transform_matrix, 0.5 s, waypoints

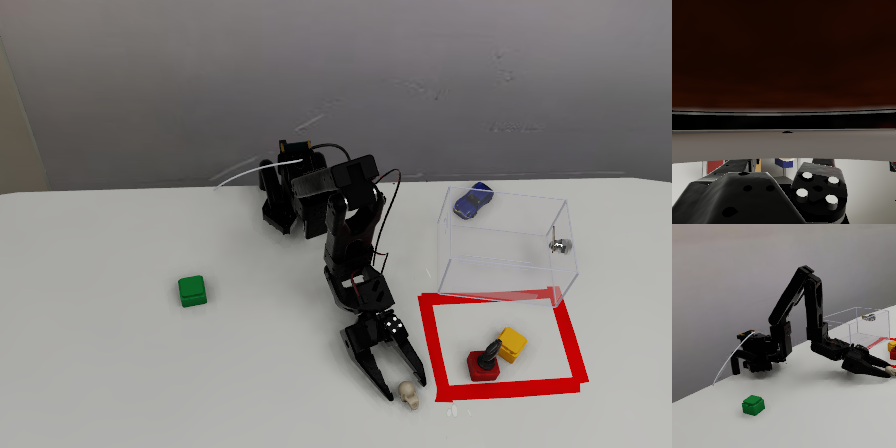R 253 68 12, 89 21 -40, -23 97 1, 37. Camera 528 -120 730, -58 18 -79, 22 97 6
matrix: -0.396 -0.226 0.890 0.253 -0.085 0.974 0.210 0.068 -0.914 0.008 -0.405 0.012; gripper: 0.037

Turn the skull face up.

matrix: -0.385 -0.232 0.893 0.255 -0.088 0.973 0.214 0.074 -0.919 0.004 -0.395 0.010; gripper: 0.006
